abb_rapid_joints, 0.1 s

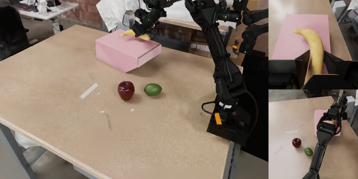R joints -34 137 113 -33 -16 -21, 510 -290 152, 58 -7 -81, -13 -99 -1, 33. Camera 27 636 617, 37 -68 -63, -87 -49 2
MoveAbsJ [-34.2,136.8,112.9,-33.5,-16.5,-21.1], vmax, fine, tool0;
g_MoveTo 33.5;

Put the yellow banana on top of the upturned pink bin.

MoveAbsJ [-34.3,140.8,115.4,-31.8,-15.7,-20.0], vmax, fine, tool0;
g_MoveTo 27.0;
